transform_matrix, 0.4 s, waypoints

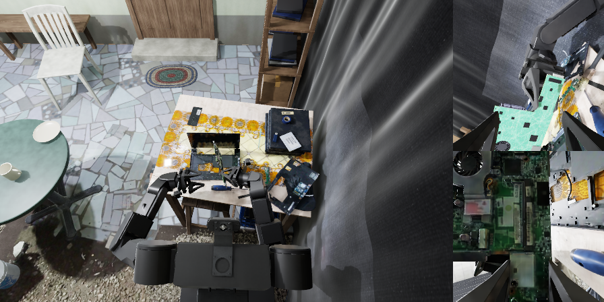R 437 19 119, 32 89 -34, -13 -31 -94, 36. L 393 126 153, 3 -98 19, -43 -18 -88, 64. Camera -105 -28 1265, 51 3 -86, 4 -100 -2
right matrix: 0.940 -0.131 0.316 0.437 -0.341 -0.314 0.886 0.019 -0.017 -0.940 -0.340 0.119; gripper: 0.036
left matrix: -0.903 -0.429 0.031 0.393 0.054 -0.183 -0.982 0.126 0.426 -0.885 0.188 0.153; gripper: 0.064

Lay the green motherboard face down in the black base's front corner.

right matrix: 0.904 -0.203 0.377 0.430 -0.413 -0.179 0.893 0.023 -0.114 -0.963 -0.245 0.139; gripper: 0.000
left matrix: -0.931 -0.345 -0.121 0.394 0.163 -0.095 -0.982 0.105 0.327 -0.934 0.145 0.153; gripper: 0.065
